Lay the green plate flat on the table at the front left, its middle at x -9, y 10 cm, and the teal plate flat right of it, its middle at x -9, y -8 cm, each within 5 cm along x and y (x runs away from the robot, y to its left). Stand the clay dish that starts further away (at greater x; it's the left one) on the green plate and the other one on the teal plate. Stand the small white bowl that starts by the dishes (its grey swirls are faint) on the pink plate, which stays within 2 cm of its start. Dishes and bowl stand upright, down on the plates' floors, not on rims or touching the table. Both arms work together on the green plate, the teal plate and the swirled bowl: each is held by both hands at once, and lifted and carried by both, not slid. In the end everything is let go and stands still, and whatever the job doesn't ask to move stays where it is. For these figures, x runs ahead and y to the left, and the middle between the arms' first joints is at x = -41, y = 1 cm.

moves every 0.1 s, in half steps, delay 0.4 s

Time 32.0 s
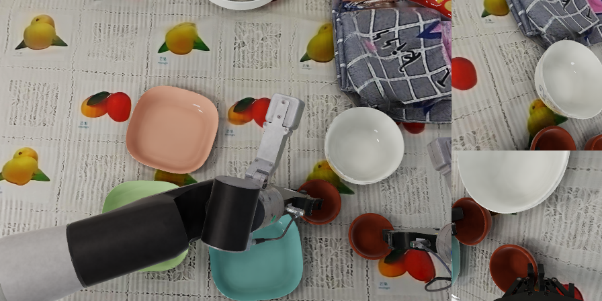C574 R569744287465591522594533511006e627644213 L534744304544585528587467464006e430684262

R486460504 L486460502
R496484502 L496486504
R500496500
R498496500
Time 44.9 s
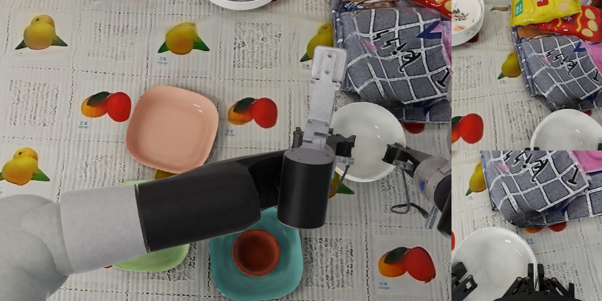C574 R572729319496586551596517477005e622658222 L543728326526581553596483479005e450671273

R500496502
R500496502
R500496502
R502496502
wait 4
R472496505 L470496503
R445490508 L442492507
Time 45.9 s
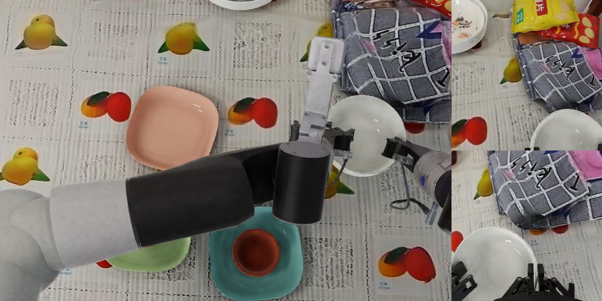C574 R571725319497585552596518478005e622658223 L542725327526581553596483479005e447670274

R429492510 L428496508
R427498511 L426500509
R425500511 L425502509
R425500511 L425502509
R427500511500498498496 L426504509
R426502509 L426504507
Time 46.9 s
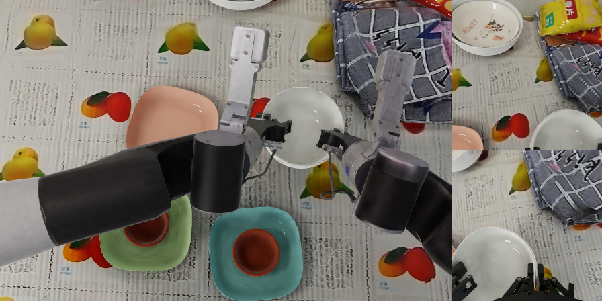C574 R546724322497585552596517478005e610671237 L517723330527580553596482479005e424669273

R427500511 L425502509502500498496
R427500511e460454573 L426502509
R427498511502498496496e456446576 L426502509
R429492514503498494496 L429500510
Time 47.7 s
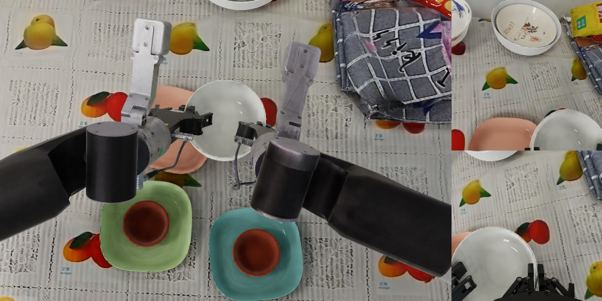C574 R516725326498585552596517477005e592668260 L488724333528580554596481478005e399663263

R460516505e463476525 L460520501e483508476
R476518505 L476524501
R482526504 L482530500
R484530500 L484534498
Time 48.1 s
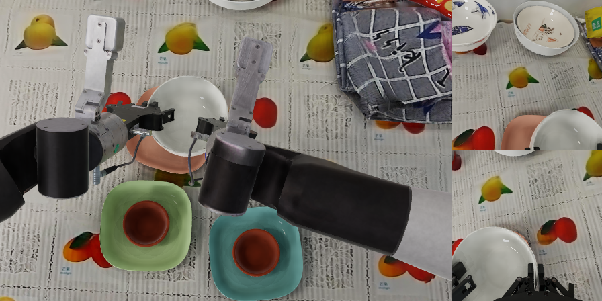C574 R502726327498585552596516477005e580666268 L474726335528579554596481478005e391660256

R490520499e487484512 L490524497
R496516498e491478513 L496520496
R500512504 L500516500
R500516500 L500520498
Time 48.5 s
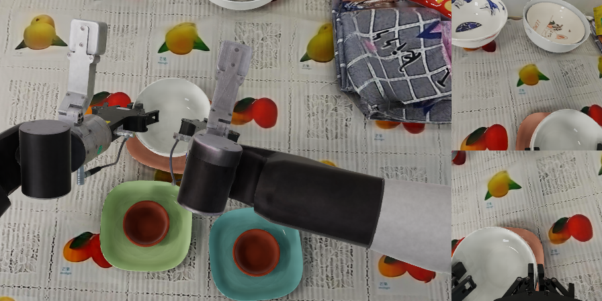C574 R497730328498585552596516477005e575664271 L468730336528579554596481478005e389661253

R502516500 L500520498
R502514500 L500518498
R500514500e495488507 L500518498
R500516500e493488507 L500518496
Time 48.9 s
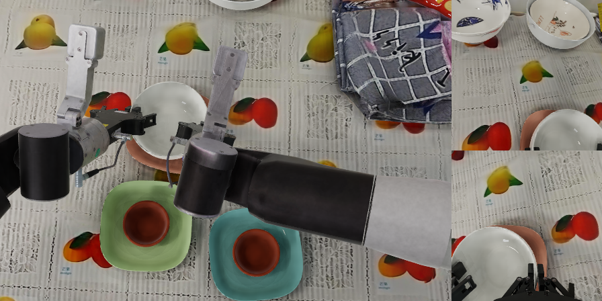C574 R496733328498585552596516478005e573662272 L467733336528579554596481478005e389662253

R502508502 L502514498
R504504500 L502510498
R502502500 L502506498
L502506498
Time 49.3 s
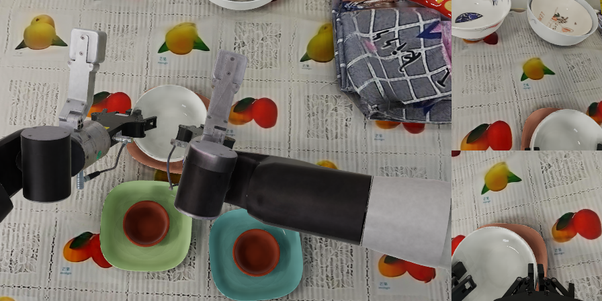C574 R496736328498585552596516477005e573662272 L467736335528580554596481478005e389663253

L502506498
L502506498
hold
hold
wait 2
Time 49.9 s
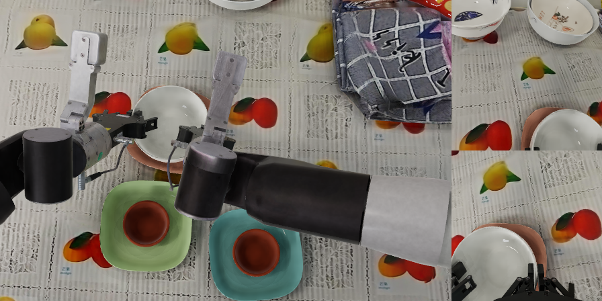C574 R496737328498585552596516478005e572661272 L467737335528580554596481478005e390663253

R500500502500500500522 L500502500500500500522
R500500502500500500522 L500502500500500500522
R500504496498500500517 L502498500500500498517
R499504494 L502492504
R500504496 L502492504
R500504496 L500496502
R500504496 L500496502
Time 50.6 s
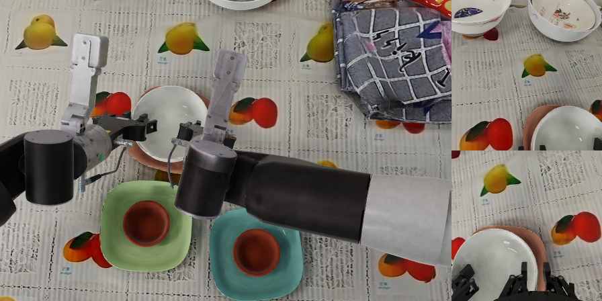C574 R496736329499585553596516477024e572661272 L467738335527580553596482478024e390663253

R506476497 L492470503
R514448496 L486446504
R526436501502500500540 L470438505502498502540
R536440498502500500540 L462444500502500502540
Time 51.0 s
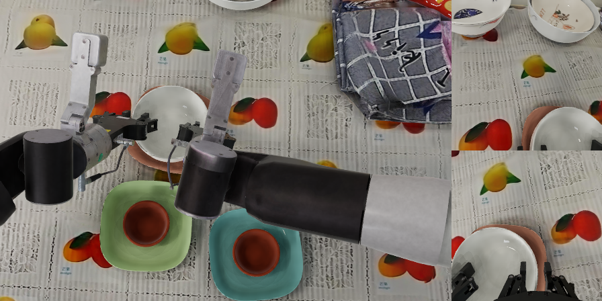C574 R496737328498585552596516478026e573661272 L467738335528580553596481478025e389663252

R546448495502500500532 L451450498500500500532
R552452494502500500513 L447454498500498500513
R556458494 L443458499
R558460493 L443462495
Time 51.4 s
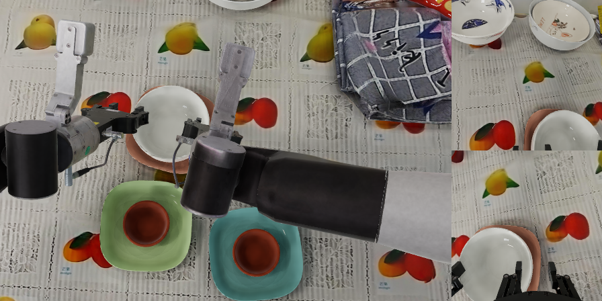C574 R500728327498586552596515478047e577657272 L464728335528580553596481478047e386659251

R536476498 L464478498
R514490502 L486492502
hold
hold
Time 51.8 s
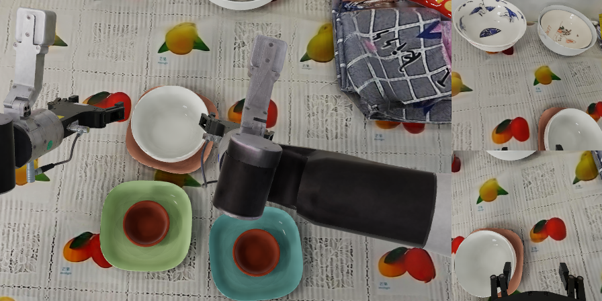C574 R510719325498585552596515478069e587653270 L453719334528580553596481479069e380653245

hold
hold
hold
hold
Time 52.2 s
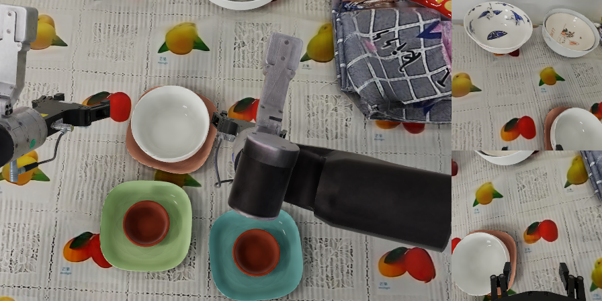C574 R513717325498585552596515478069e590651268 L450718334527580554596481479069e379651243

hold
hold
hold
hold
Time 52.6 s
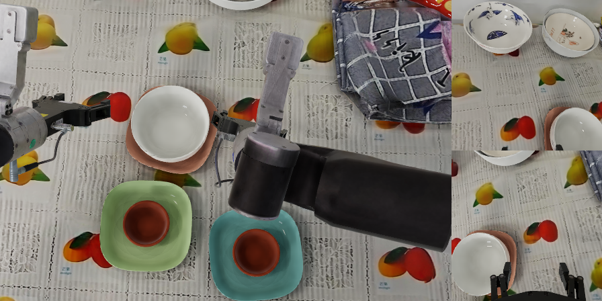C574 R513717325498585552596515478069e590651268 L450718334527580554596481479069e379651243

hold
hold
hold
hold
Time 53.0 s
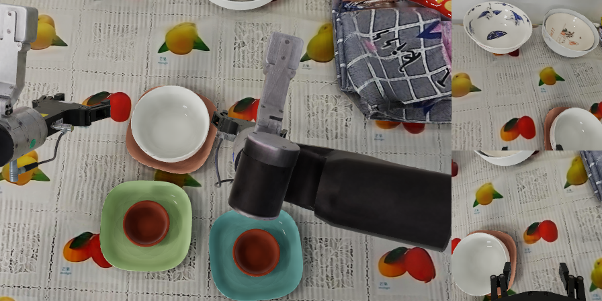C574 R513717325499585552596515478069e590651268 L450717334527580554596481479069e379651243

hold
hold
hold
hold
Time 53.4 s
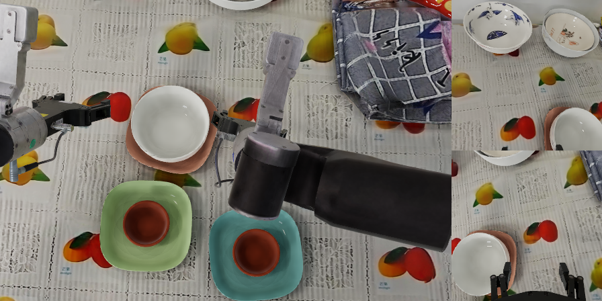C574 R513717325499585552596515478069e590651268 L450717334527580554596481479069e379651243

done
